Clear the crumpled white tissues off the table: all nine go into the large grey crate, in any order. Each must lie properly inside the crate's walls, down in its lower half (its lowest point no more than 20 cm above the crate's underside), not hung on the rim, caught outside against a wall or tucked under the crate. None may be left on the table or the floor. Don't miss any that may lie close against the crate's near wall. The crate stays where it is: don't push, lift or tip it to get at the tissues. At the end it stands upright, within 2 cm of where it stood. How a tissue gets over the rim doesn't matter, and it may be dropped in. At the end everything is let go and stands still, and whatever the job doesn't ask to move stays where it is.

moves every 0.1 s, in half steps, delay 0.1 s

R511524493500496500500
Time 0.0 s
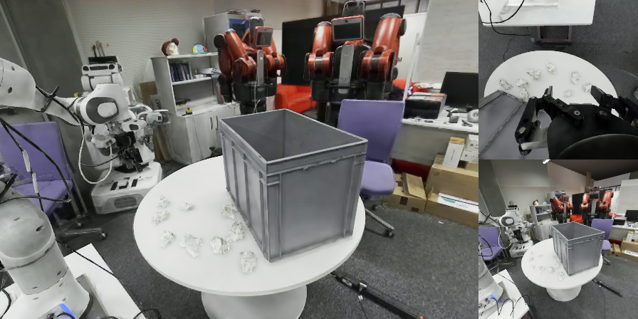C524 R386605467506600496426507567087e340504362

R519546485500494500500
R532570479501488503500
R542584474501484503500
R547588471501482503500
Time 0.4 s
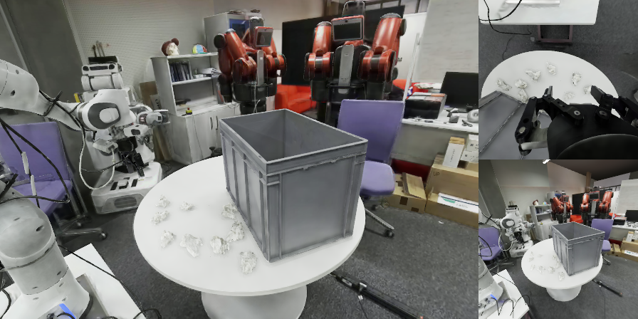C524 R387612465505600496424506565087e341504363

R547588471501480503500
R547588473502478501500
R547588473502476501500
R538568479500480500500
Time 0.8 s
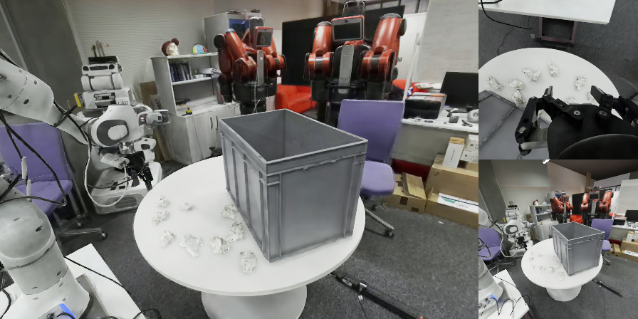C524 R392625461503600497419504558087e345503367

R536568478500478500500
R538572481500478500500
R541582477503474499500
R536568480503480499500
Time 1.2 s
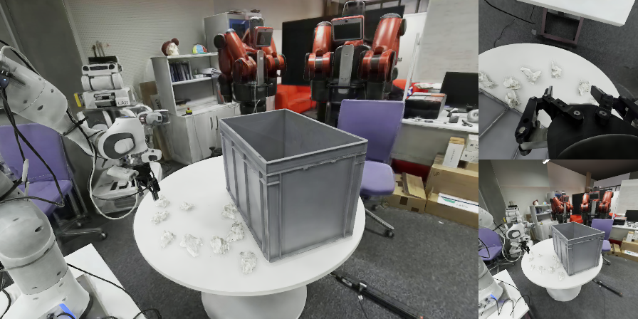C524 R396636458502600498413502550087e350503372

R534574479500480500500
R533578481500480500500
R535582482502478501500
R531572483502482501500
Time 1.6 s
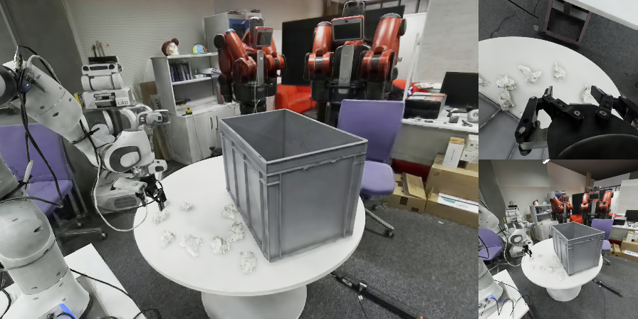C524 R400647455501600499409501542087e356504379

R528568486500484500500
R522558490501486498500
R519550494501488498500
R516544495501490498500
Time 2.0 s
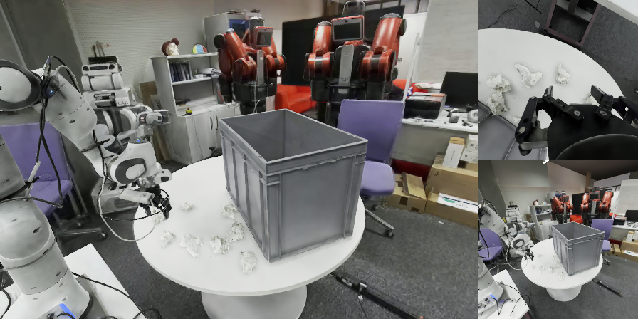C524 R402657454500600499407500536087e363506386

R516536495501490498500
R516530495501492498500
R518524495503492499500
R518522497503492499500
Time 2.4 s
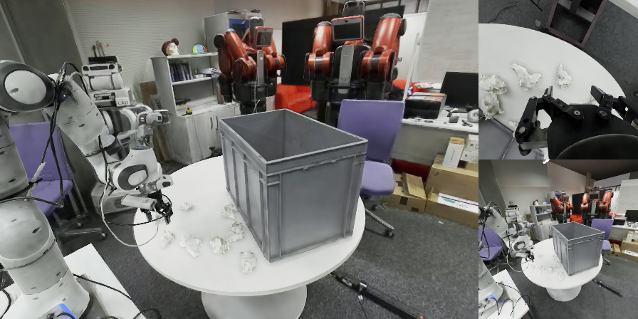C524 R402662453500600499406500533087e367508391

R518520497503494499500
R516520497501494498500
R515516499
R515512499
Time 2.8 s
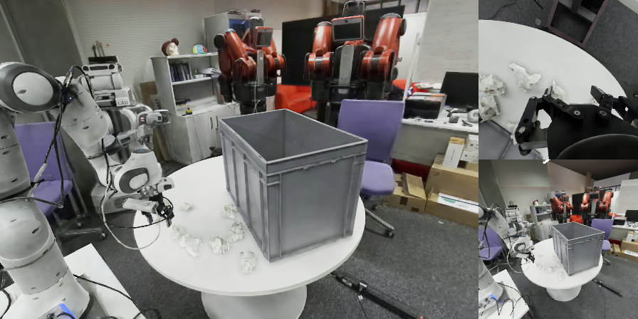C524 R403665452500600500405500531087e369509393

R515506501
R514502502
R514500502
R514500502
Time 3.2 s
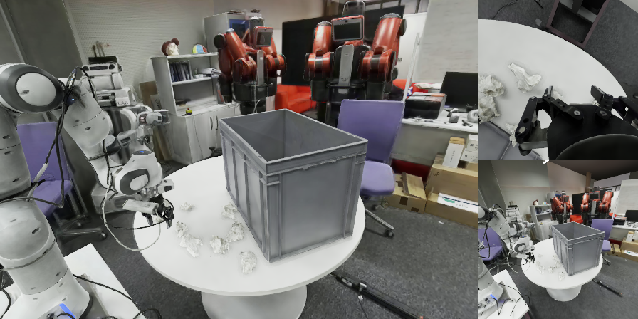C524 R403666452500600499405500531087e370509394

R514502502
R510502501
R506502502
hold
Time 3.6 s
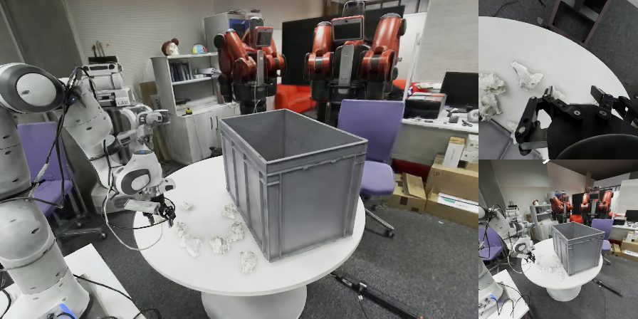C524 R405666452501600500405501530087e370509394

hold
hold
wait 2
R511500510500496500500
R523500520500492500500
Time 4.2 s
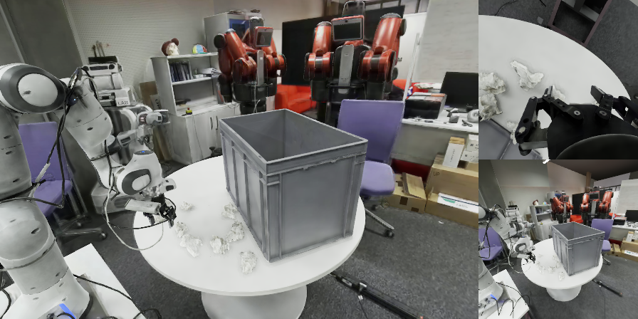C524 R405666453501600500404501529087e371509394

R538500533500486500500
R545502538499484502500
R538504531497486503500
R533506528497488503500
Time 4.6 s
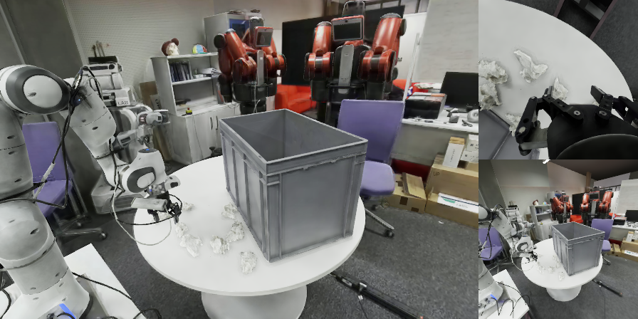C524 R410665457502600502403501523087e373511396

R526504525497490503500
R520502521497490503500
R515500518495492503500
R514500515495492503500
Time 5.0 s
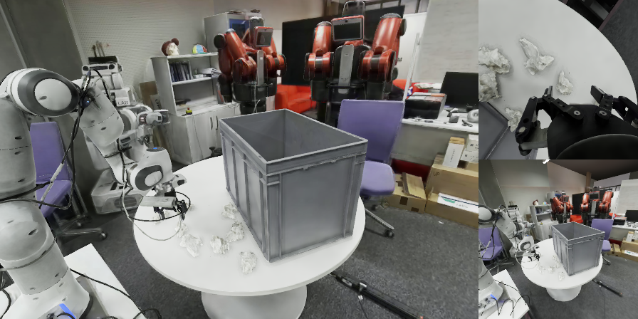C524 R415666461501600502402501517087e376512398

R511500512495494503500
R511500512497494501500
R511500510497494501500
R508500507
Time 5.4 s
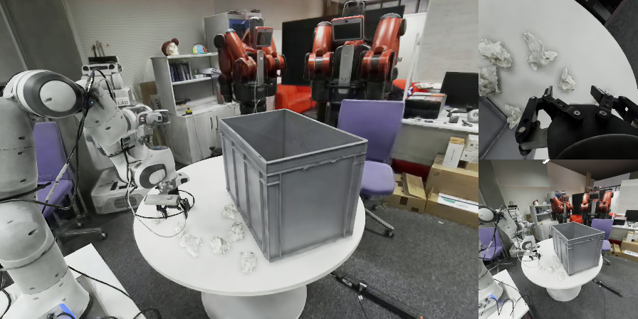C524 R417666463501600502401501514087e378513399

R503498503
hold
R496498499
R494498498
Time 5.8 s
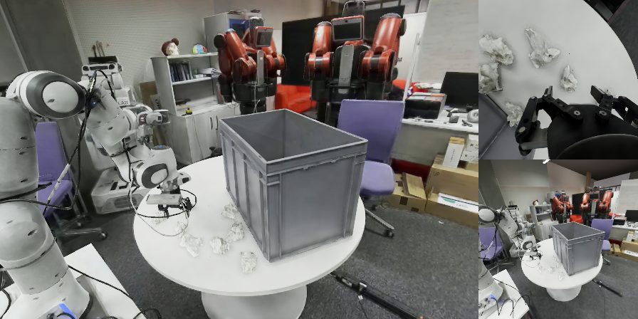C524 R419666464502600502401501513087e378514400

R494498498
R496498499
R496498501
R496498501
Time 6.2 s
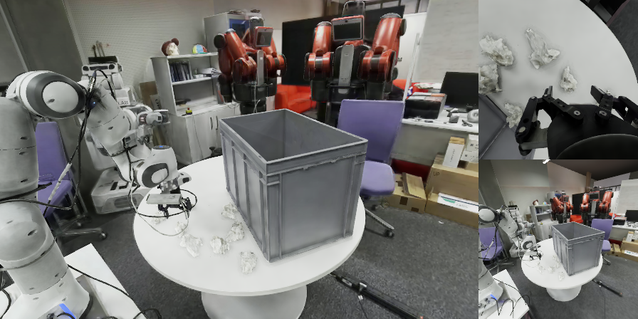C524 R419666464501600500401501513087e378514400

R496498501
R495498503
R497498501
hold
